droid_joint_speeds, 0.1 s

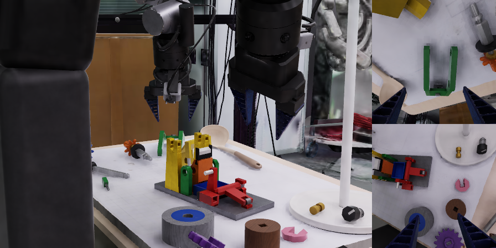R joints 6 -86 23 -136 -62 37 -63, 250 -227 203, 33 42 -84, 39 -87 -28, 56. L joints -68 64 -95 -95 57 57 144, 378 338 105, 14 21 -97, -87 50 -2, 81. Camera -261 -909 385, 47 86 -21, 88 -48 0

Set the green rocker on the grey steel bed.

[0.00, 0.00, 0.00, 0.00, 0.00, 0.00, 0.00, 0.46, 0.01, -0.02, -0.02, 0.10, 0.05, -0.05, 0.10, 0.21]
